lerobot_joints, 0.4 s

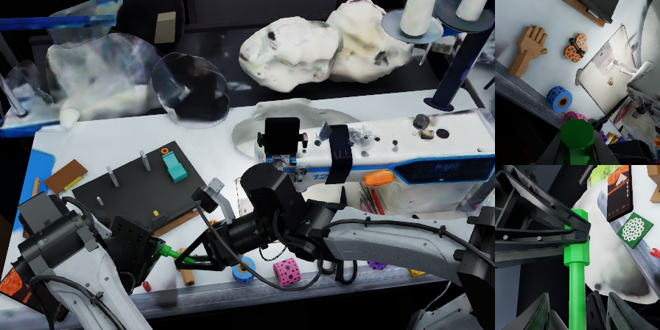R joints 49 87 50 9 -46 36, 178 174 189, -13 93 -33, 57 -20 -79, 40. L joints 35 61 60 -80 37 -22, 198 224 197, 44 -42 -79, 66 -45 61, 16. Camera -95 109 820, 58 -7 -81, -13 -99 0
{"right_j1.pos": 48.8, "right_j2.pos": 87.0, "right_j3.pos": 49.6, "right_j4.pos": 9.4, "right_j5.pos": -45.8, "right_j6.pos": 36.3, "right_grip.pos": 40, "left_j1.pos": 34.9, "left_j2.pos": 61.4, "left_j3.pos": 60.1, "left_j4.pos": -79.9, "left_j5.pos": 36.8, "left_j6.pos": -22.3, "left_grip.pos": 17}

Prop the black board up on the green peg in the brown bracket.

{"right_j1.pos": 42.2, "right_j2.pos": 79.4, "right_j3.pos": 47.7, "right_j4.pos": 0.3, "right_j5.pos": -51.3, "right_j6.pos": 31.4, "right_grip.pos": 41, "left_j1.pos": 34.9, "left_j2.pos": 61.4, "left_j3.pos": 60.1, "left_j4.pos": -79.9, "left_j5.pos": 36.8, "left_j6.pos": -22.3, "left_grip.pos": 2}
